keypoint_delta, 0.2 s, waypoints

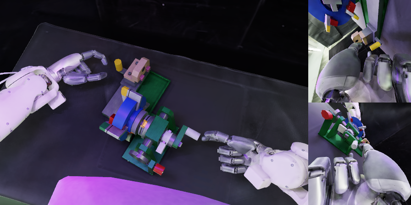R 141 682 188, -97 1 26, -1 -100 -1, 39, tips -47 -69 201, -43 -115 201, -21 -75 99, -2 -79 92, 15 -87 82. L -156 698 410, 91 42 -2, -10 26 96, 35, tips -48 75 198, -47 121 200, -20 75 102, 0 77 96, 19 83 84. Camera 796, 0 92 40, 100 0 0

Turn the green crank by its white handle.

R500500500500504500500495500t500500500i500501500l500500500 L501498503496503511499509510m500500500r500500500
